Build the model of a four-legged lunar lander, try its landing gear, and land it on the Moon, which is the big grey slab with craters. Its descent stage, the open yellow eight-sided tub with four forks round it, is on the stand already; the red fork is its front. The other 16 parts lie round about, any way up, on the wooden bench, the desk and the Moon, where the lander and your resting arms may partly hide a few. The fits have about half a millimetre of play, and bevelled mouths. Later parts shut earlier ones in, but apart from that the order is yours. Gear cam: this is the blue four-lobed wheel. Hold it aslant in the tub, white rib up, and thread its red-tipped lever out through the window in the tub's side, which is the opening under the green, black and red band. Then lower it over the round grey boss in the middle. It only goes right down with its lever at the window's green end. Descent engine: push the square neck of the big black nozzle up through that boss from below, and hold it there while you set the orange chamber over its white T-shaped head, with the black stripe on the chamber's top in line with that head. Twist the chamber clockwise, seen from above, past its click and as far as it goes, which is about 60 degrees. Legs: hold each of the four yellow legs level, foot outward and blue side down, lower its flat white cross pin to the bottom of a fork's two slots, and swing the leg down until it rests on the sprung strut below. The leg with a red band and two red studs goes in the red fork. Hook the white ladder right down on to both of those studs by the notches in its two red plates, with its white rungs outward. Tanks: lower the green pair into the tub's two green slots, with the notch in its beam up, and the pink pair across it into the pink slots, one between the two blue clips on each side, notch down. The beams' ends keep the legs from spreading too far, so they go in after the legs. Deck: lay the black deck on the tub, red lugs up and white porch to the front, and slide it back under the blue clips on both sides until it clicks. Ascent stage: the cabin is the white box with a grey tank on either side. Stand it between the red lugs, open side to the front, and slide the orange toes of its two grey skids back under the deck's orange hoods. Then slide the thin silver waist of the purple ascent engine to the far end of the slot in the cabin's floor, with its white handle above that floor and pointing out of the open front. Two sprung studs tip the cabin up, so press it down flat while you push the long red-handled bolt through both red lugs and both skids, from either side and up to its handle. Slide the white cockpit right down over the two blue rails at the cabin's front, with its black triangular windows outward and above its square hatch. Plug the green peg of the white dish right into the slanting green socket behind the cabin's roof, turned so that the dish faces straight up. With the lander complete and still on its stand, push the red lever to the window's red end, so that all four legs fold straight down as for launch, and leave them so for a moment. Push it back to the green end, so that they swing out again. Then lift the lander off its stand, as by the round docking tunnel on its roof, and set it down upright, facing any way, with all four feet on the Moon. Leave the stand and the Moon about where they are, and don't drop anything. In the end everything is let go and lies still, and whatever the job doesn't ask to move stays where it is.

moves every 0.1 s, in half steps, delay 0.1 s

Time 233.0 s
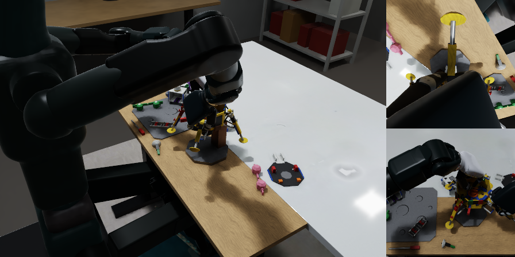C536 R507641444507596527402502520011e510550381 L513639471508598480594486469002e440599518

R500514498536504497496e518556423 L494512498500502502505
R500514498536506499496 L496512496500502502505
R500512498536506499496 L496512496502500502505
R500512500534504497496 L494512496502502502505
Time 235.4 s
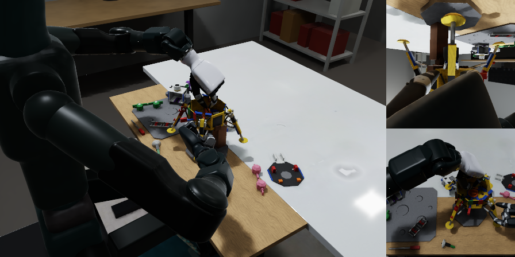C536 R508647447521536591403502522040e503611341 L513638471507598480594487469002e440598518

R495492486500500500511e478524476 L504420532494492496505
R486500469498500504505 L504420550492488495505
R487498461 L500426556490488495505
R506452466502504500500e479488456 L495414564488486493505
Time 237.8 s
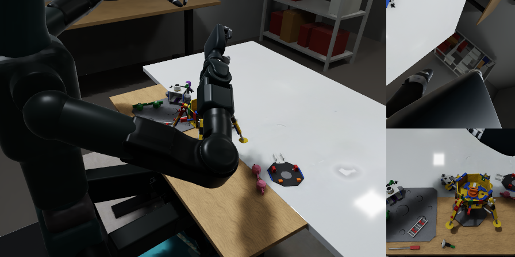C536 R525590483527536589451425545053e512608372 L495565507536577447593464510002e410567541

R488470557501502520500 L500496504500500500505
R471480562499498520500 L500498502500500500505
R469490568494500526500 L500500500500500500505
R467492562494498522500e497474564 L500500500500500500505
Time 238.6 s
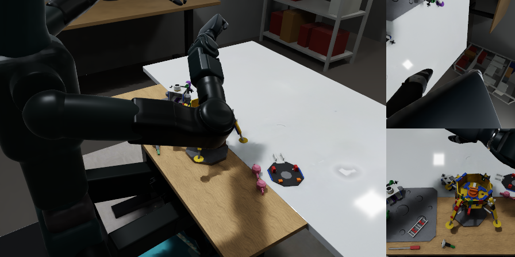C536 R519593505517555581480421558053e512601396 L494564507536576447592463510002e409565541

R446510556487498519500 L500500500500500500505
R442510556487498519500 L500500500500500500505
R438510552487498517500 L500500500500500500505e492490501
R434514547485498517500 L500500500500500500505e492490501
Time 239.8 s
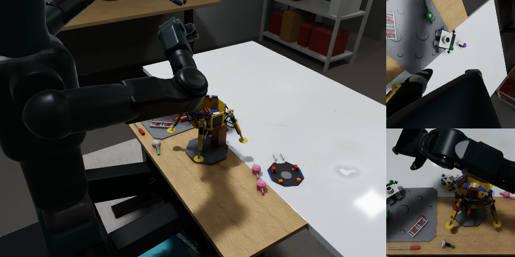C536 R492612524498585553507447584053e497596426 L494564507536577447592463510002e408564542

R447520516489496509500 L500502500500500500505
R449522512489498509500 L500502500500500500505
R447536506483500511500 L500500500500500500505
R441546506481500511500 L500500502500500500505
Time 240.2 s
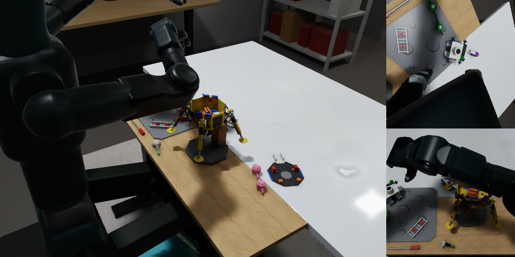C536 R484620526494590542510459590053e492596432 L494564507537576447592463510002e408564542

R449528508489498507500 L500500500500500500505
R454530503489498507500e481494519 L500500500500500500505
R454544497483500509500e481494519 L500500500500500500505
R458546497483500507500 L500500500500500500505
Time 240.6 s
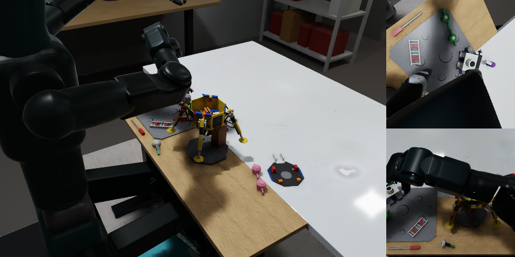C536 R475630525490595530513471595053e487597437 L494564507537576447592463510002e408564542

R466528501490500505500 L500500500500500500505
R466536496489500507500 L500500500500500500505
R469550488487500507500 L500500500500500500505
R469564482485500507500e488512505 L500500500500500500505
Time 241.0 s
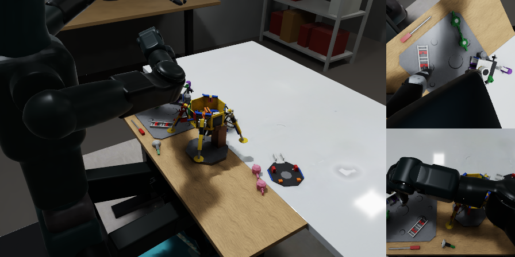C536 R470639523489597520514481597053e484598439 L494564507537576447592463510001e408564542

R473546488489500507500e494502504 L500500500500500500505
R489536491496500504500 L500500500500500500505
R493546487496500506500 L500500500500500500505
R490562479492500505500 L500500500500500500505
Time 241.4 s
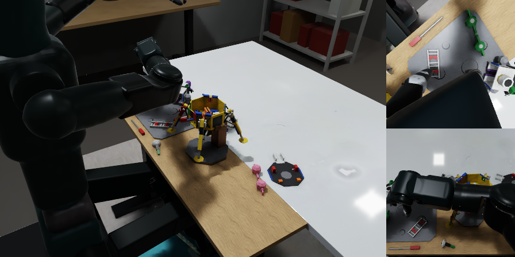C536 R468650519488599511516491598053e482600440 L494564507537576447592463510001e408564542

R489546485496500506500 L500500500500500500505
R493544485498500506500 L500500500500500500505
R501548484498500504500e507520486 L500500500500500500505
R503548482e507520486 L500500500500500500505
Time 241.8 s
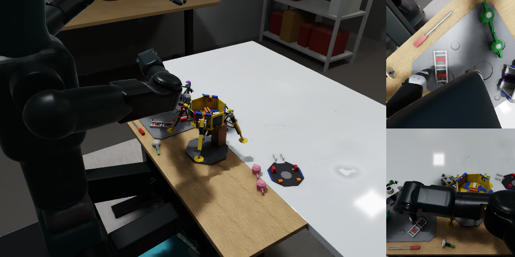C536 R467663514487599504516498599053e482606438 L494564507537576447592463510001e408564542

R505534486500502504500 L500500500500500500505
R507524490 L500500500500500500505
R500522496 L500500500500500500505
R500518498 L500500500500500500505
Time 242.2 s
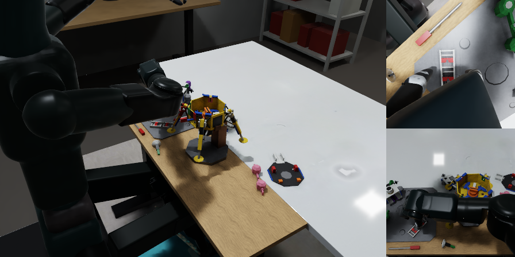C536 R468669511487599502517500599053e482608437 L494564507537576447592463510001e408564542

R500514500 L500500500500500500505
R500512502502500502500 L500500500500500500505
R500510502 L500500500500500500505
R498510504 L500500500500500500505
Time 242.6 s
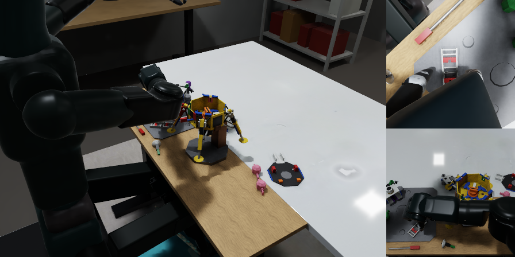C536 R469672510487599502517500598054e482610436 L494564507537576447592463510001e408564542

R496510504 L500500500500500500505
R496506504 L500500500500500500505
R496500506 L500500500500500500505
R495496508 L500500500500500500505
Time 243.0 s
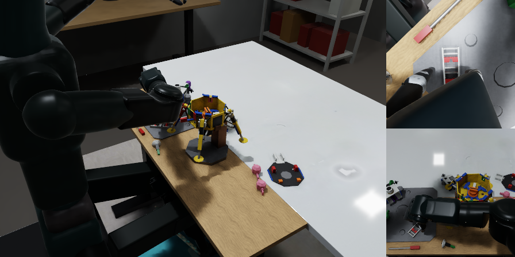C536 R469675509487599502518501598054e482612435 L494564507537576447592463510001e408564542

R495494508 L500500500500500500505
R495494508 L500500500500500500505
R495494508 L500500500500500500505
R496496506 L500500500500500500505
R498498504 L500500500500500500505
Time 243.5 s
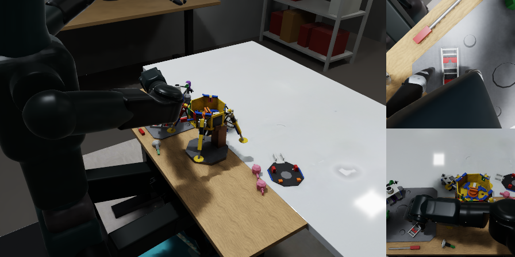C536 R469675509487599503517500599054e482612435 L494564507537576447592463510001e408564542

L500500500500500500505
L500500500500500500505
L500500500500500500505
R500506500 L500500500500500500505
R500512498500498500500 L500500500500500500505
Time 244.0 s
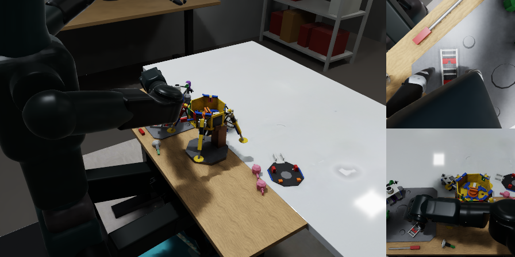C536 R469674510486599503517499599054e482612435 L494564507537576447592463510001e408564542

R498516498498496500500 L500500500500500500505
R498516498 L500500500500500500505
R496516498500496498500 L500500500500500500505
R494512500 L500500500500500500505
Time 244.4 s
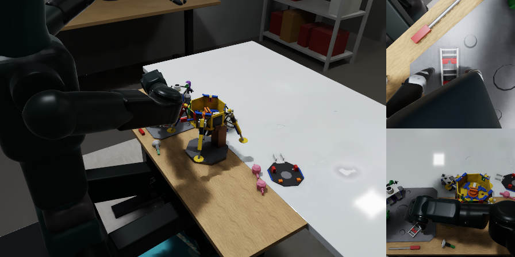C536 R469677510487599503515499599054e482613435 L494564507537576447592463510001e408564542

R494514498 L500500500500500500505
R494514500 L500500500500500500505
R496516500 L500500500500500500505
R496514500 L500500500500500500505
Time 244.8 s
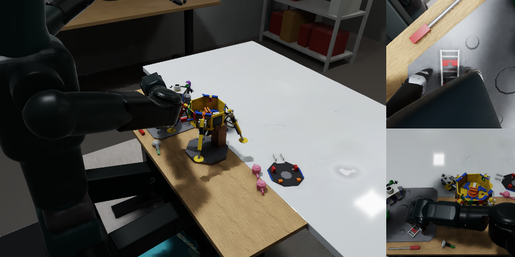C536 R469679510487599503514499599054e481615434 L494564507537576447592463510001e408564542

R494508500 L500500500500500500505
R496504500 L500500500500500500505
L500500500500500500505
L500500500500500500505
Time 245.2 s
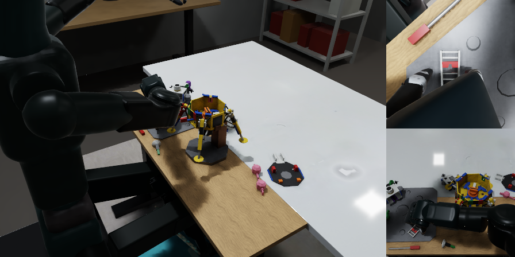C536 R469681510487599503514499599054e481615435 L494564507537576447592463510001e408564542

R498500500498500500460 L500500500500500500505
R498500500498500500460 L500500500500500500505
R498500500500500500468 L500500500500500500505
R498500500500500500476 L500500500500500500505
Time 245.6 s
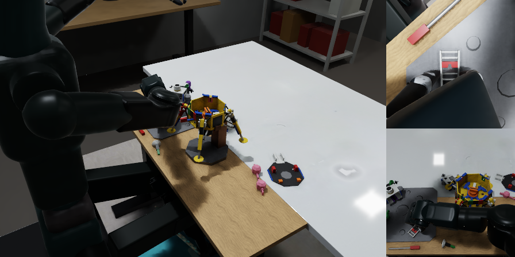C536 R468681510487599503514499599031e480615435 L494564507537576447592463510001e408564542

R500500500500500500476 L500500500500500500505
R500500500500500500476 L500500500500500500505
L500500500500500500505
L500500500500500500505
L500500500500500500505
L500500500500500500505
L503524482490506499540
L505546462480512499540
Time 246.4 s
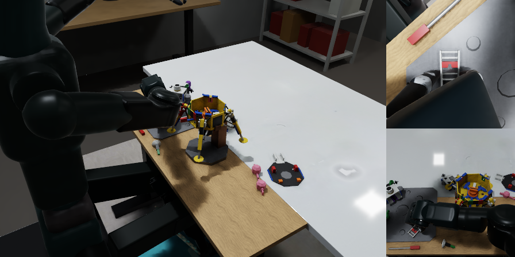C536 R468681510487599503514499599031e480615435 L495564506537575446592462510009e408565542

L505562458476514500539
L501568454472516500526
L498566450468516500513
L497552464476510500505
